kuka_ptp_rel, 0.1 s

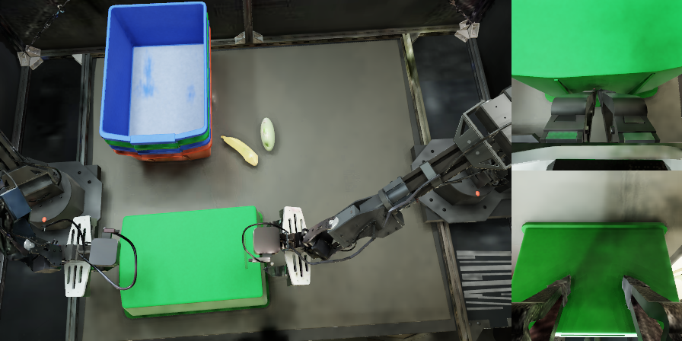R joints 24 12 24 -39 25 55, -155 -9 98, -1 61 -79, -100 -2 -1, 54. L joints -68 -28 61 33 53 -82, -149 309 104, -1 -46 -89, -100 4 -1, 0. Camera -285 9 1061, 31 -1 -95, -6 -100 -1

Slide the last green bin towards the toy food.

R: PTP_REL {A1 0.67, A2 -0.82, A3 1.00, A4 -0.62, A5 0.72, A6 1.28}
R: GRIP(54.1)
L: PTP_REL {A1 2.71, A2 0.20, A3 -0.14, A4 -0.38, A5 -1.40, A6 2.27}
